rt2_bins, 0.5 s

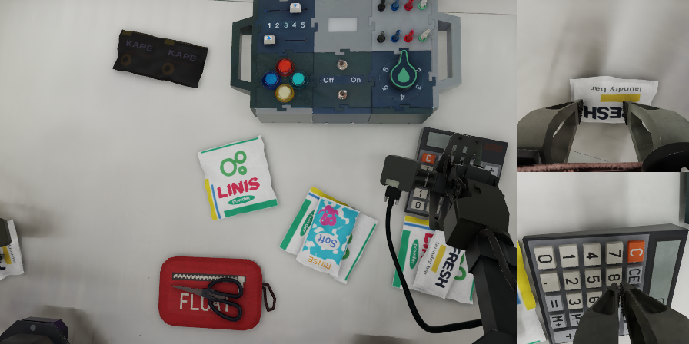R 375 -403 60, 24 -6 -97, 95 -18 25, 0. L 219 442 35, 2 0 -100, -95 -30 -2, 47. Camera 297 -187 860, 9 13 -99, 4 -99 -13

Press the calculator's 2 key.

0 86 135 94 139 164 127 255 128 128 128 128 128 128 80
